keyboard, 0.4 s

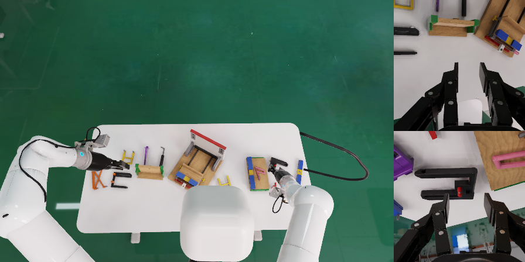R 428 1332 501, 7 80 60, -94 -14 30, 47. L -294 1098 412, 37 90 22, 93 -37 -4, 28. Camera 1393, 1 88 47, 100 -1 0

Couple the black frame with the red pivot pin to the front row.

R> d2 f10 w7
